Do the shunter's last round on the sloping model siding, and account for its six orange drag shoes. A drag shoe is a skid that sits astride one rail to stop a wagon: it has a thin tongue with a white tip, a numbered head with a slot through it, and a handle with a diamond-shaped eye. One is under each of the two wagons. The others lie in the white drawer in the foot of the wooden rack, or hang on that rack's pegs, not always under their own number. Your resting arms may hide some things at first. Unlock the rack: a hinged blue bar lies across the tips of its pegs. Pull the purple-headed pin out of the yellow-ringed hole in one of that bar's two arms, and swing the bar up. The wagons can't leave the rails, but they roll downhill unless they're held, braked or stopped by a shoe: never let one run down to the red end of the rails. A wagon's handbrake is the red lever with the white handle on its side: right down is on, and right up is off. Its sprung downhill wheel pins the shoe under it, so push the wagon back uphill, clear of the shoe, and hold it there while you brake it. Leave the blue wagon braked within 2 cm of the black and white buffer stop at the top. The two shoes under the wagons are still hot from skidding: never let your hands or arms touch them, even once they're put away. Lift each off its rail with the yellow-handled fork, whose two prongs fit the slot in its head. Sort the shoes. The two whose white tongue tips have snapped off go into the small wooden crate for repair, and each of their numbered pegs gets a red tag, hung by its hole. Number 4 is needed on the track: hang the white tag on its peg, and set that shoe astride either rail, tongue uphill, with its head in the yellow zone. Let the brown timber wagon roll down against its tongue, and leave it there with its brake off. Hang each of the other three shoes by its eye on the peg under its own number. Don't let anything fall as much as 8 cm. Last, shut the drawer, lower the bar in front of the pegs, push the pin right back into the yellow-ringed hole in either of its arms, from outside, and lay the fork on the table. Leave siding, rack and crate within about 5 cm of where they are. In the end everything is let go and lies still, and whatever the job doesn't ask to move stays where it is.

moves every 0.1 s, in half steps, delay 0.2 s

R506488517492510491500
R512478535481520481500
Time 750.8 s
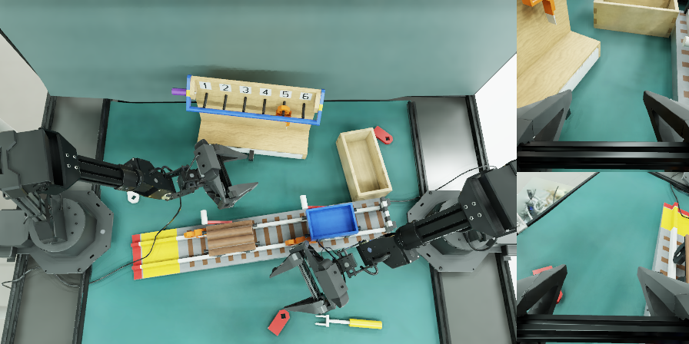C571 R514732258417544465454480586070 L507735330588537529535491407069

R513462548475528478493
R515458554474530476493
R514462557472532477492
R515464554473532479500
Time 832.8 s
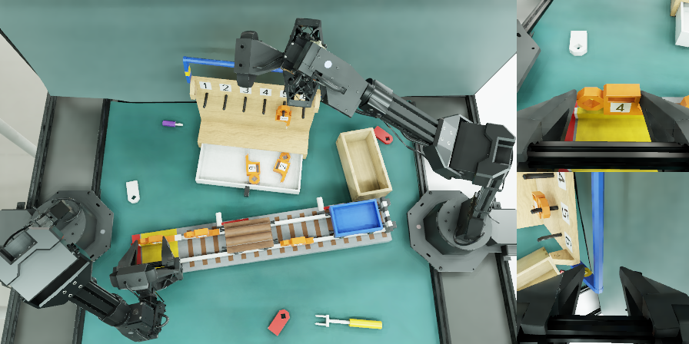C571 R523676366512588547510452587034 L444747296490536593599490514059

hold
hold
hold
hold
L498500501
L498500504
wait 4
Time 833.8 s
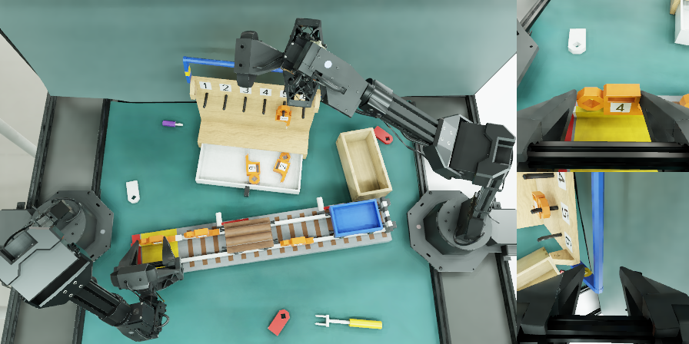C571 R523676366512588547510452587034 L444747296490536593599490514059

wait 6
L502504499
L502508499
L500512500
L500516500
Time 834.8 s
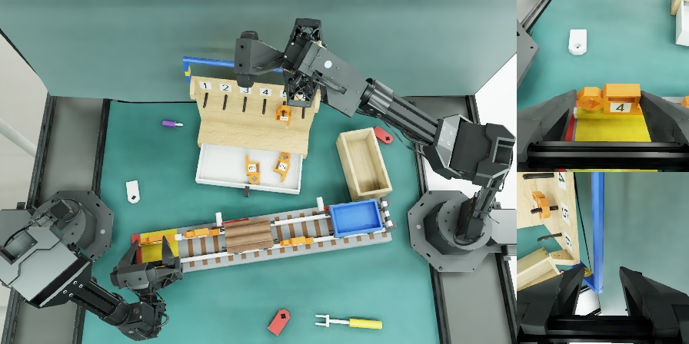C571 R523676366512588547510452587034 L444747296490536593598490514059

L500512500
L500508500
L500504500
hold
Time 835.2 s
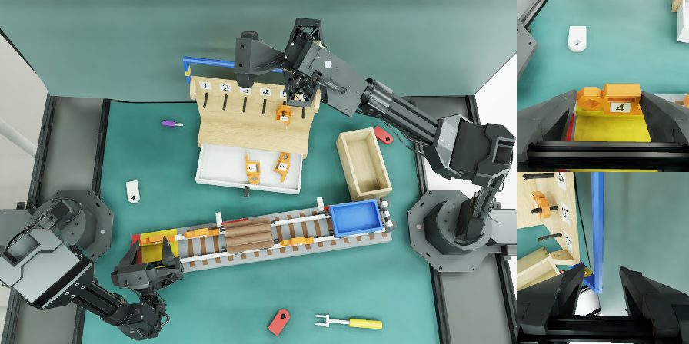C571 R523676366512588547510452587034 L444748296490536593598490514059

L500504500
hold
hold
hold
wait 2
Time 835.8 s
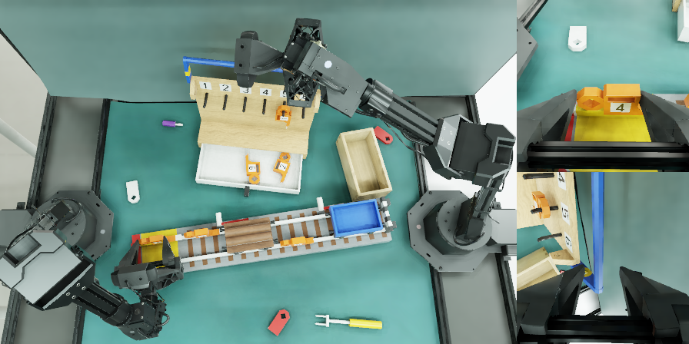C571 R523676366512588547510452587034 L444749297490536593599490514059

hold
L502502499499500498514
L500500500499500498510
L500500500499500498509
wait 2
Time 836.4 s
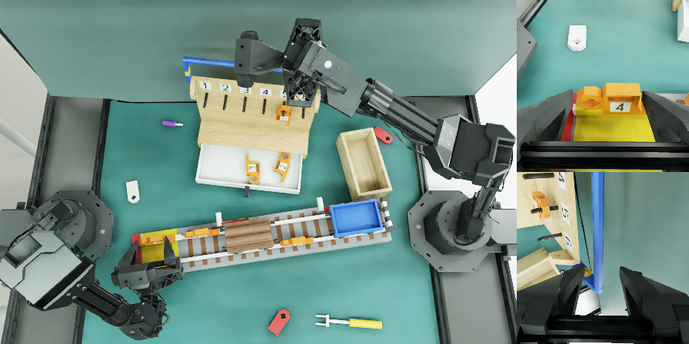C571 R523676366512588547510452587034 L444749297490536593598490514067

hold
L503492482
L505486462
L520468445
L534452437
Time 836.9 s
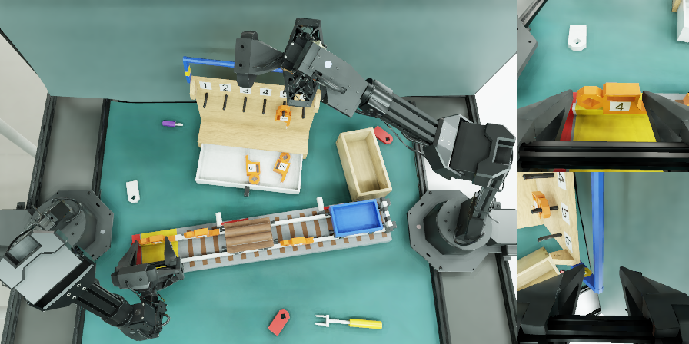C571 R523676366512588547510452587034 L444748295490536593598489515067

L563432465501504502500
L586418494503506501500
L602412524502506499495
L608414541502506496495
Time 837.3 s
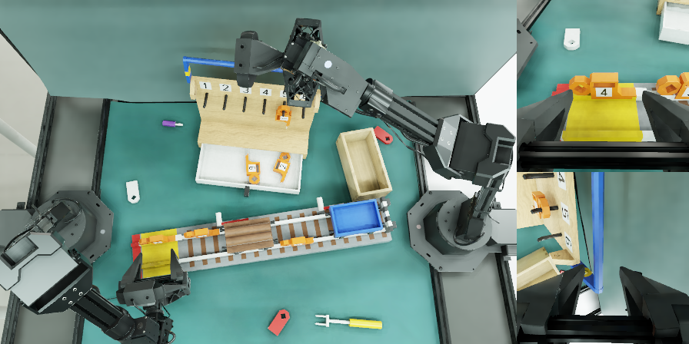C571 R523676366512588547510452587034 L453739288492534594599492512067

L597430546501506494493
L583444543501506494500
L573452542501506494500
L553462528500506496500
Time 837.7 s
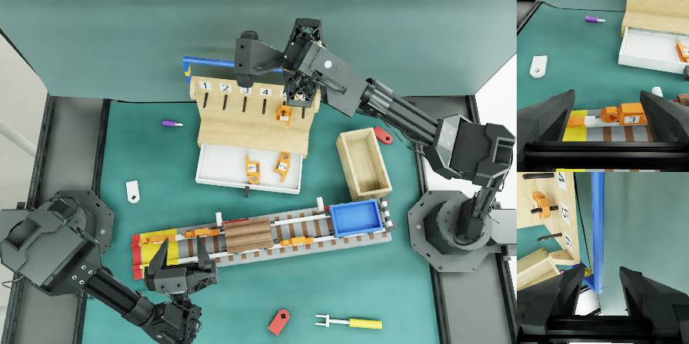C571 R523676366512588547510452587034 L469729296494532595599493508061

L552468534500506496500
L559468541500508496500
L566468553501506494500
L551474541500504493500
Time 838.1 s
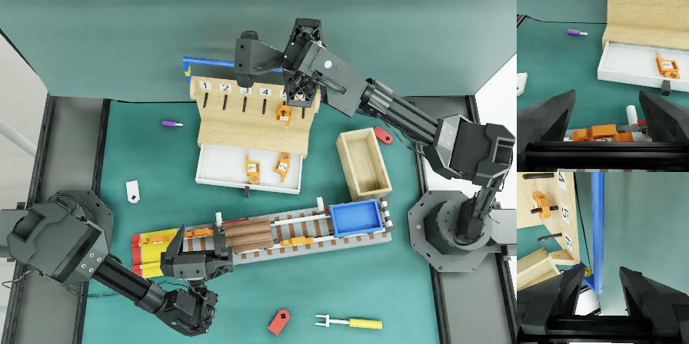C571 R523676366512588547510452587034 L478725302497530595600494505061

L548478543501504494492
L554482549502508496492
L563484560502508496495
L548488548
